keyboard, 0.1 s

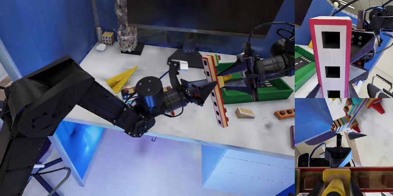R 217 323 401, -89 44 13, 37 85 -38, 31. L 184 330 395, 90 -24 35, 21 -47 -86, 31. Camera 536, 2 71 71, 100 -3 0

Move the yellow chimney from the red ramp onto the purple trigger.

R> d3 w3 i1 l1 x31 L> a1 f3 w2 j1 x31
